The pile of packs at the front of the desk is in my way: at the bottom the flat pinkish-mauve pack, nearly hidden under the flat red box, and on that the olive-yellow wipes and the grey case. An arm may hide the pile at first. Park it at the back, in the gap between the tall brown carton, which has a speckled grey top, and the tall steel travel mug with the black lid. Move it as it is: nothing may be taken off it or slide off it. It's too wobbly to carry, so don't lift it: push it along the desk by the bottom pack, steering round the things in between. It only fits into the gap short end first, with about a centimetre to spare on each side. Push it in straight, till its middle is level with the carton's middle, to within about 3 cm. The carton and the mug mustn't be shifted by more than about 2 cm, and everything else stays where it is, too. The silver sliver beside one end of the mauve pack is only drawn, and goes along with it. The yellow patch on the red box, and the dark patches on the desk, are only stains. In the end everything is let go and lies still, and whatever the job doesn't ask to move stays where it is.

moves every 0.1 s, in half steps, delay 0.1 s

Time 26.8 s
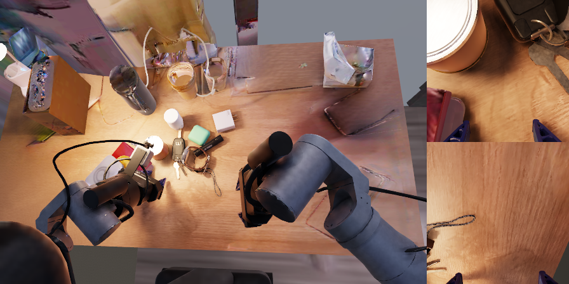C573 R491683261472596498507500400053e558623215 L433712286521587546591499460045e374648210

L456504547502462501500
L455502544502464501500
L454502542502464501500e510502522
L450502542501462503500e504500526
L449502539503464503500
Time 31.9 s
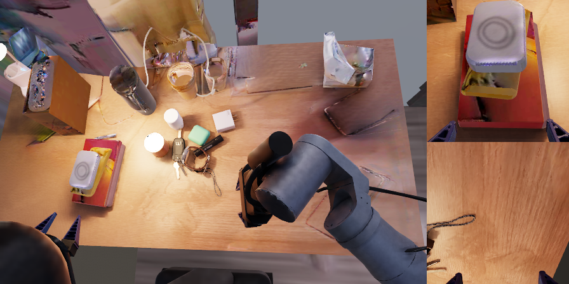C573 R491683261472596498507500400053e558623215 L386684256512548587599500486064e369603148

L489504489504496500500e701540465
L488510486e686536470
L489510489e673536475
L491510490e658534480
L492508492e646532483
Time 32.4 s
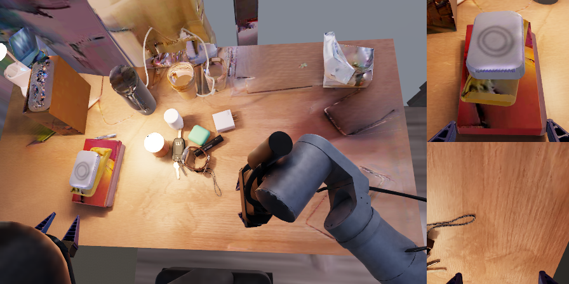C573 R491683261472596498507500400053e558623215 L386684256512546588599499487064e374603146

L495506496e633530489
L498504499e626530490
Le624530489
Le624528489
Le624528489
Le624528489
Le624528489
Le624528489
L499514502496502500500
L500526504491502501500
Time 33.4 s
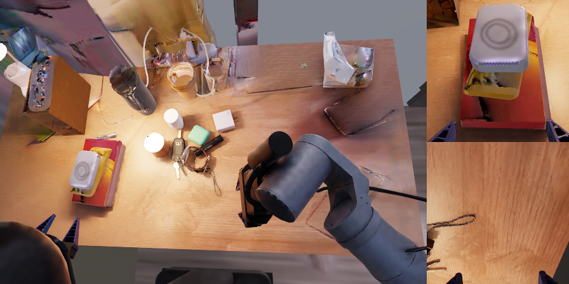C573 R491683261472596498507500400053e558623215 L385685255511547587599500488064e376604146

L502546510484504502500
L503562512480506502500
L505566515481506503500
L505564515482506501500
L505560513484506502500
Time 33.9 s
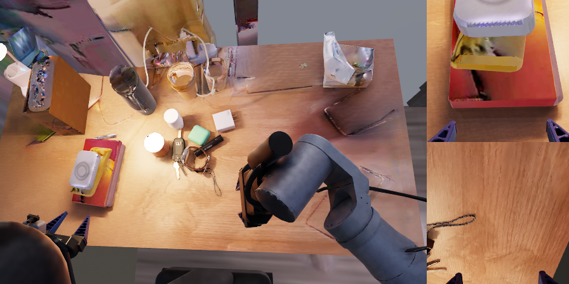C573 R491683261472596498507500400053e558623215 L385700257513561578599501484064e370613152

L503556512486506503500e514546523
L505548513489504500500e527544518
L501544518492500499500e519542521
L501528522
L503514525
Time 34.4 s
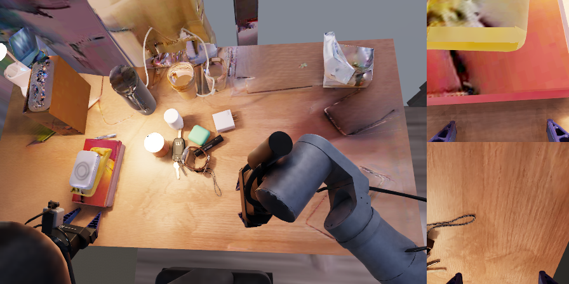C573 R491683261472596498507500400053e558623215 L386712261515569571598500480064e372623158

L507504529499498502500
L509500530499494502500
L518496540501486498500
L522496551501482498500
L521496559503484499500e585544529
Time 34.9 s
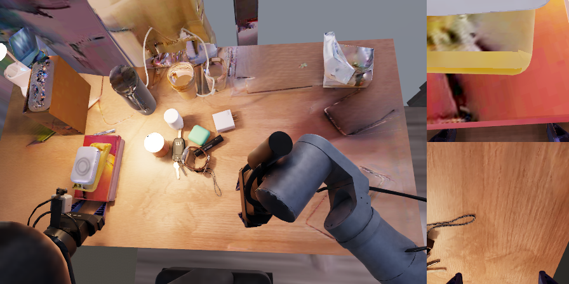C573 R491683261472596498507500400053e558623215 L389714269509570571599501487064e380631162

Re500500500 L509496536503492499500e541524522
L504498536500494500500
L502500551
L506496568503498497500
L501496565507498499500
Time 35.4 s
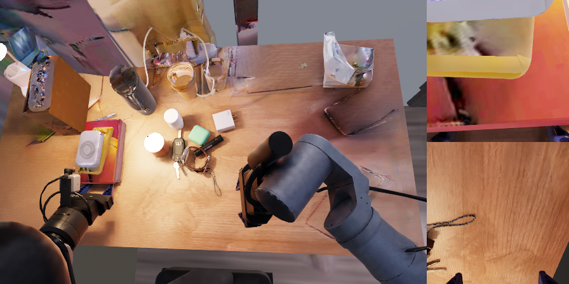C573 R491683261472596498507500400053e558623215 L392714281505570572600500493064e391639171

L501498564506500500500
L503498566506500500500e481524551
L501496565507500499500e478522552
L503496564507502499500
L503498566
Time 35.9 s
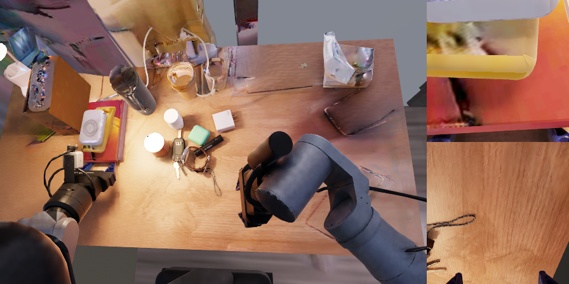C573 R491683261472596498507500400053e558623215 L392714299505566575600500493064e388646184

L503496566506500500500
L501496565507500499500
L500498556e487510547
L501498550504498500500
L501498533
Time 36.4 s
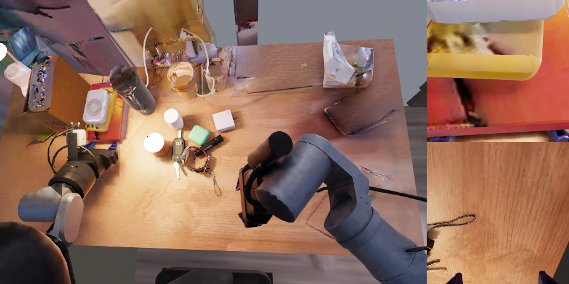C573 R491683261472596498507500400053e558623215 L392713313505563578600500494064e387649195

L502498520e491502516
L498494499e484498496
L499490482502502501500
L496470459503506499500
L493452445503508499500
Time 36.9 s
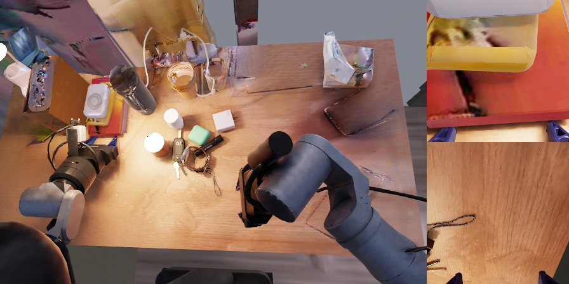C573 R491683261472596498507500400053e558623215 L392711314505561579600500493064e384649196

L488428436502512501500
L490412435502516501500
L486410446502516501500
L489418454503516499500
L490440468502512501500
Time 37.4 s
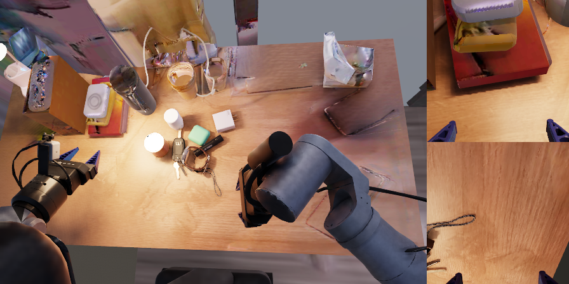C573 R491683261472596498507500400053e558623215 L389690298516560578598500480064e370640181

L494460478502508501500
L499480491e494490489
L499494497e504500495
hold
hold
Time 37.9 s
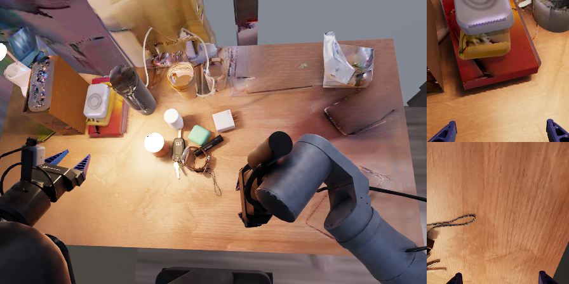C573 R491683261472596498507500400053e558623215 L388685295519559578597500476064e364635177

hold
hold
hold
hold
hold
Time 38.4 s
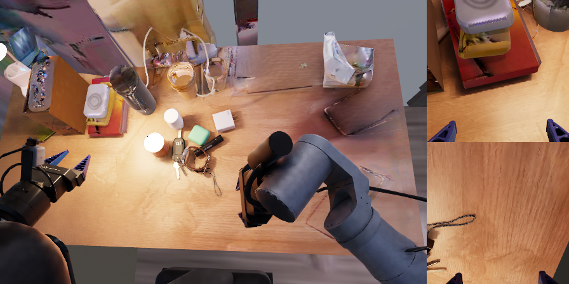C573 R491683261472596498507500400053e558623215 L388685295519560578597500476064e364635177

hold
hold
hold
hold
hold
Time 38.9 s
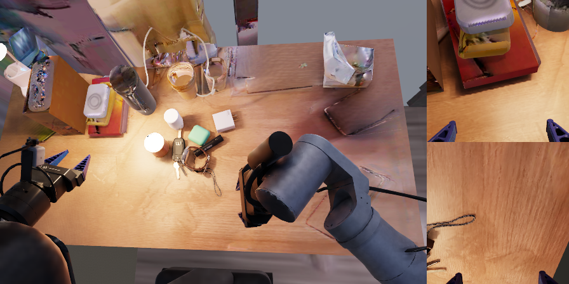C573 R491683261472596498507500400053e558623215 L388685295519560578597500476064e364635177

hold
hold
hold
hold
hold
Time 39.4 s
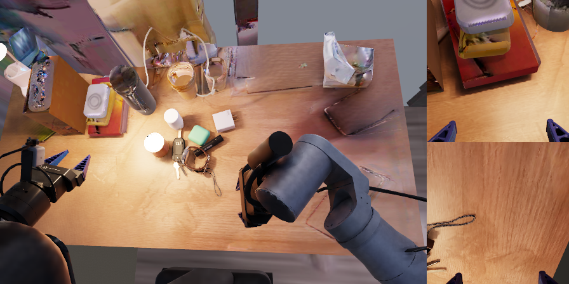C573 R491683261472596498507500400053e558623215 L388685295519560578597500476064e364635177

done
